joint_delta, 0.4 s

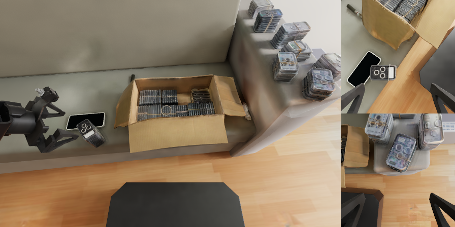R joints 14 65 -25 -116 -68 -10 79, 451 -454 371, 49 4 -87, 8 -100 0, 99. L joints -12 -51 9 108 57 -41 -66, 417 332 235, 34 -40 -85, -76 -65 -1, 99. Torso joints 177. Base. Camera 216 24 644, 51 0 -86, 0 -100 0

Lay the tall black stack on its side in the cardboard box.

B519508498
